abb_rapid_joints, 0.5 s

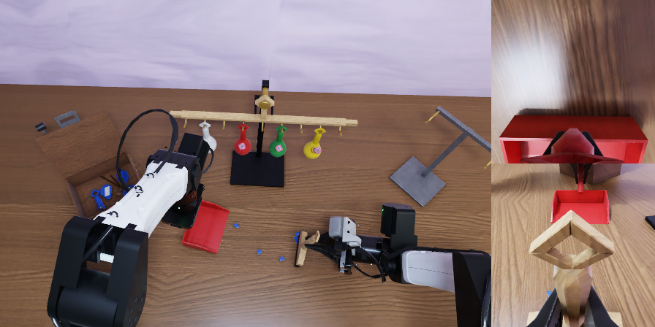R joints -2 105 32 16 -72 -56, 287 -94 82, 18 95 -25, 98 -19 0, 14. L joints -14 114 77 -54 -6 -89, 354 190 56, 2 10 -99, 97 -23 0, 14. Camera 66 59 849, 47 -1 -88, 1 -100 2
T_ROB_R: MoveAbsJ [-1.6,105.2,31.9,15.7,-72.3,-56.2], vmax, fine, tool0;
T_ROB_R: g_MoveTo 13.8;
T_ROB_L: MoveAbsJ [-13.6,114.3,77.4,-53.9,-6.3,-89.4], vmax, fine, tool0;
T_ROB_L: g_MoveTo 13.7;

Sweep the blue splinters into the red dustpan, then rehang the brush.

T_ROB_R: MoveAbsJ [9.4,107.6,29.1,41.9,-62.0,-32.9], vmax, fine, tool0;
T_ROB_R: g_MoveTo 0.0;
T_ROB_L: MoveAbsJ [-13.8,114.9,77.5,-54.0,-7.0,-89.6], vmax, fine, tool0;
T_ROB_L: g_MoveTo 0.0;
